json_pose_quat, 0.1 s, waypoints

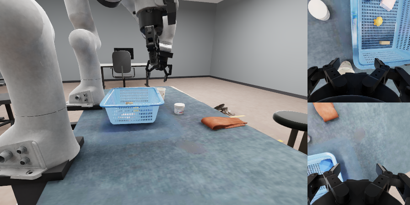R 310 -159 261, 8 -20 -98, -24 -95 18, 85. L 369 209 155, -20 2 -98, -98 4 20, 85. Camera 240 -663 294, 12 95 -30, 99 -13 0
{"right": {"position": [0.310, -0.159, 0.261], "rotation": [0.097, 0.987, -0.118, 0.053], "gripper": 0.085}, "left": {"position": [0.369, 0.209, 0.155], "rotation": [0.064, 0.688, -0.719, -0.076], "gripper": 0.085}}

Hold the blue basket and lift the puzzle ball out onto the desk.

{"right": {"position": [0.297, -0.106, 0.211], "rotation": [0.156, 0.984, 0.060, 0.067]}, "left": {"position": [0.372, 0.200, 0.143], "rotation": [0.074, 0.693, -0.713, -0.076]}}
